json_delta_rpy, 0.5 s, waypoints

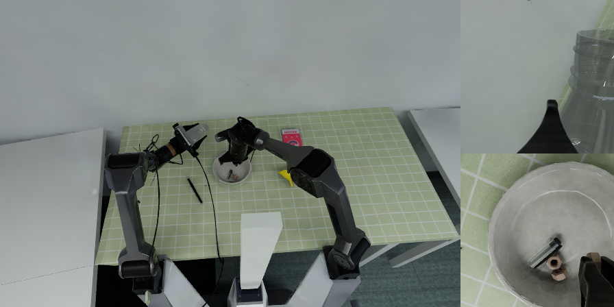R 364 -3 66, 13 5 -99, 38 -93 1, 7. L 492 133 105, 66 -75 -11, -65 -49 -58, 49. Camera -187 35 930, 57 -1 -82, -6 -100 -3

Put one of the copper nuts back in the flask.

{"right": {"position": {"x": 58.7, "y": 65.5, "z": 114.5}, "rotation": {"roll": 12.5, "pitch": -22.9, "yaw": 11.9}, "grip": 0.02}, "left": {"position": {"x": 0.2, "y": 0.1, "z": 0.0}, "grip": 0.44}}
